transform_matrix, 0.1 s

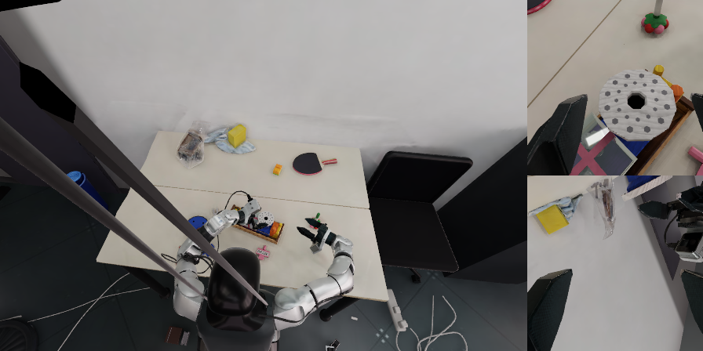R 337 -207 139, 50 86 -10, -74 49 46, 77. L 361 -39 129, 39 -77 -51, -89 -45 0, 77. Camera -119 -57 1012, 62 3 -79, 8 -100 3
right matrix: -0.438 -0.744 0.505 0.337 0.159 0.488 0.858 -0.207 -0.885 0.456 -0.095 0.139; gripper: 0.077
left matrix: 0.229 -0.892 0.391 0.361 -0.458 -0.453 -0.765 -0.039 0.859 -0.004 -0.512 0.129; gripper: 0.077

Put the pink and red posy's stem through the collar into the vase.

right matrix: -0.440 -0.610 0.659 0.343 0.571 0.376 0.730 -0.211 -0.693 0.698 0.182 0.145
left matrix: 0.236 -0.891 0.389 0.360 -0.448 -0.455 -0.770 -0.039 0.863 0.007 -0.506 0.133; gripper: 0.076
